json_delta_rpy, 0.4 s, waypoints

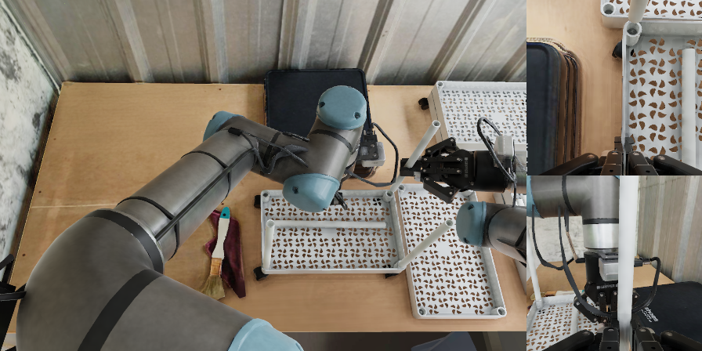R 497 -253 170, 24 92 -31, 97 -26 -1, 13. L 507 -127 48, 0 -10 -99, -100 3 0, 4. Camera 120 52 878, 46 -3 -89, -3 -100 2

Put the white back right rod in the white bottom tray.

{"right": {"position": {"x": 13.2, "y": -9.2, "z": -6.7}, "rotation": {"roll": -10.4, "pitch": 18.2, "yaw": -1.9}, "grip": 0.00}, "left": {"position": {"x": -0.8, "y": 0.3, "z": 4.6}, "grip": 0.36}}
